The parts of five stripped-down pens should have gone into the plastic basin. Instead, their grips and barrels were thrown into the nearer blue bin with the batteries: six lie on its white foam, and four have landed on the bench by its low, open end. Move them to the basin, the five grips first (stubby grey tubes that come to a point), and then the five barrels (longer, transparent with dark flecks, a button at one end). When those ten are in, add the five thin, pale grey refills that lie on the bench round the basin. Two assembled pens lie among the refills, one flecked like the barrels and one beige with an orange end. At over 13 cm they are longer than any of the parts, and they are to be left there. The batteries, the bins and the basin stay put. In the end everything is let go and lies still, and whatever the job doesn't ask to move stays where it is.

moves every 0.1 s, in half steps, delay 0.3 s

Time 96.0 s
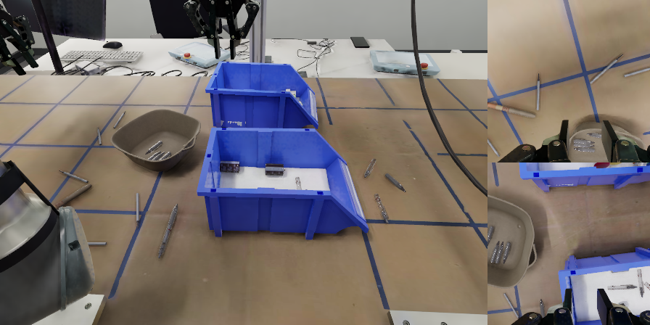C542 R488553385500600500599500484027 L371568406523597498531495595034

R509496499
R504498499
hold
hold
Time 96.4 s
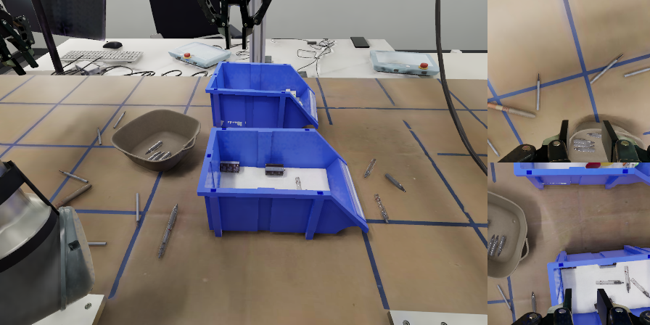C542 R493549383500600500599500486027 L371568406523597498531495595034

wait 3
R505506504
R525520514500496500500
R554542527500492500500
R590566543500486500500
R629592552500480500500
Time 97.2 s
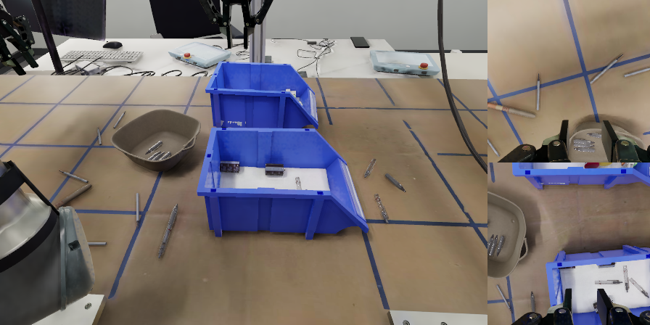C542 R493548383500600500599500486027 L371568406523597498531495595034

R667618557500476500500
R699640554500472500500
R663612538500478500500
R681624525500476500500
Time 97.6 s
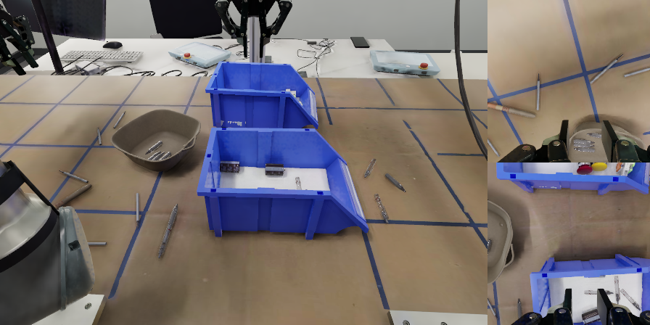C542 R503556388500600500600500491027 L371568406523597498531495595034

R697634510501472502500
R725652493501468502500
R681622488501474502500
R690628469500472500500
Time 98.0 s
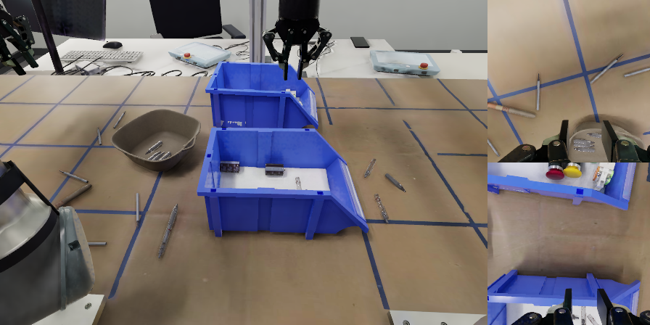C542 R525571393500600499600500502027 L371568406523597498531495595034

R690630449500472500500
R699638428500470500500
R656608436500476500500
R650606424500476500500
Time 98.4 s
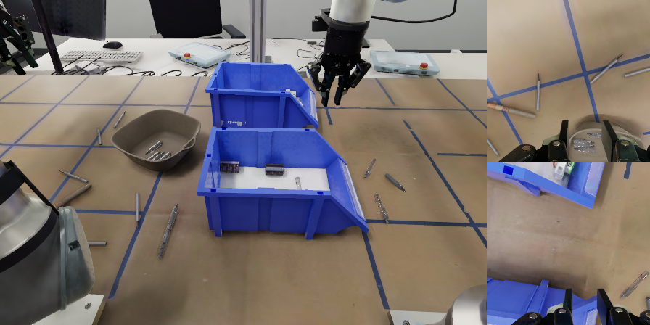C542 R549587392500600500599500514027 L371568406523597498531495595034

R637600416500476500500
R629598409502476499500
R615590407502476499500
R592574416502480499500
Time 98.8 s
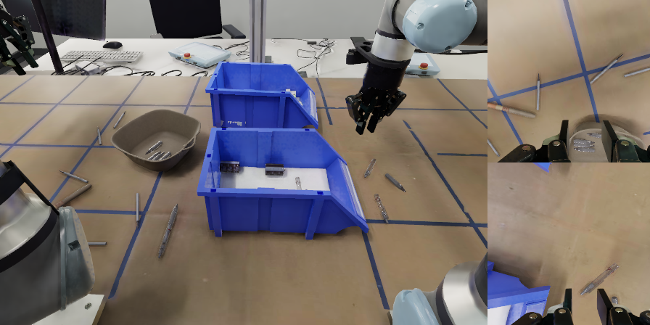C542 R570602384500600499597500524027 L371568406523597498531495595034

R566554435500484500500
R543534457500490500500
R524520475
R513510488
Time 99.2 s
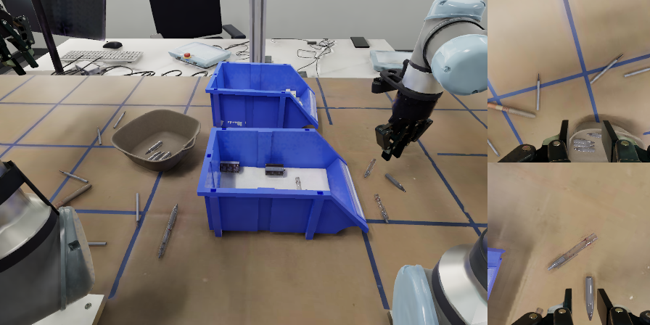C542 R584613373500600500594500534027 L371568406523597498531495595034

R506504495
hold
hold
hold
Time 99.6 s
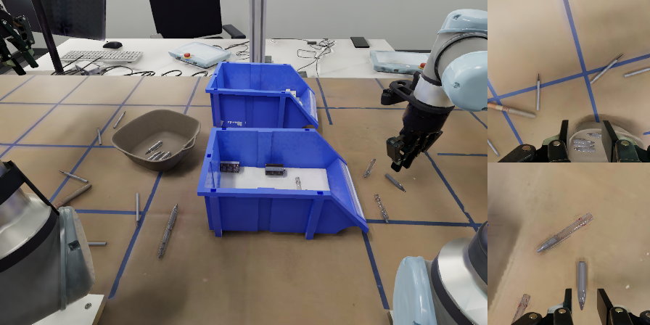C542 R588616369500600500593500537027 L371568406523597498531495595034

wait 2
R499510498
R499522498
R500534497
R500542497
R500546497
